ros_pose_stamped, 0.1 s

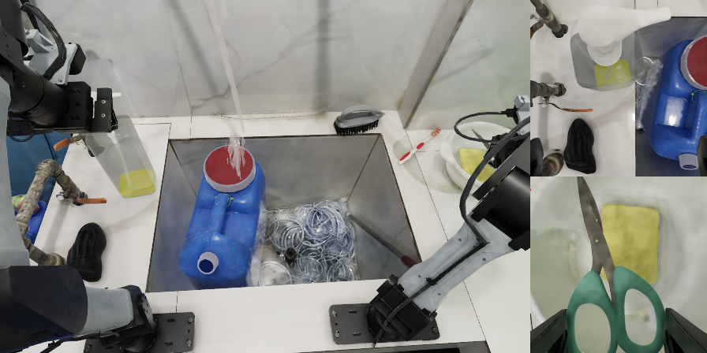R 300 -535 128, 44 -7 -90, -9 -100 4, 60. L 271 281 312, 44 1 -90, 0 -100 -1, 98. Camera -117 0 721, 55 -2 -83, -5 -100 0
right_pose: {position: {x: 0.3000, y: -0.5348, z: 0.1284}, orientation: {x: 0.973, y: -0.039, z: 0.225, w: 0.029}}
right_gripper: {position: 0.0598}
left_pose: {position: {x: 0.2715, y: 0.2807, z: 0.3121}, orientation: {x: -0.974, y: -0.001, z: -0.227, w: 0.005}}
left_gripper: {position: 0.0982}

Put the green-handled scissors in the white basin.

right_pose: {position: {x: 0.3091, y: -0.5525, z: 0.0965}, orientation: {x: 0.962, y: -0.172, z: 0.206, w: 0.057}}
right_gripper: {position: 0.0188}
left_pose: {position: {x: 0.2716, y: 0.2807, z: 0.3122}, orientation: {x: -0.974, y: -0.001, z: -0.227, w: 0.005}}
